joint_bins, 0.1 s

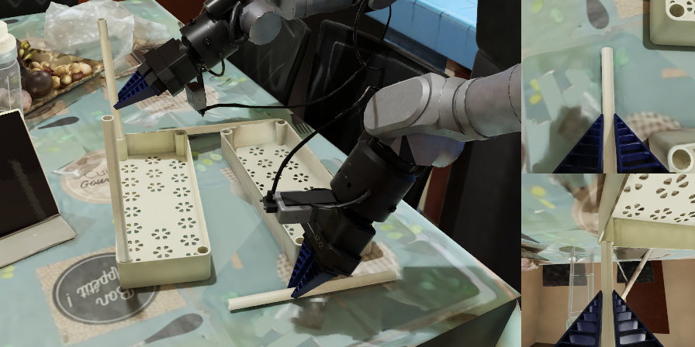R joints -37 -20 15 -68 -13 27 104, 637 -174 117, 83 15 -54, -18 98 0, 14. L joints -57 60 -87 -101 22 50 -3, 431 239 17, 55 2 -84, 4 -100 0, 14. Camera 653 883 655, -21 -81 -55, -97 24 3

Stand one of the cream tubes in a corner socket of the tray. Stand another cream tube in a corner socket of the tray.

127 126 132 129 130 127 135 0 128 128 128 128 128 128 128 0
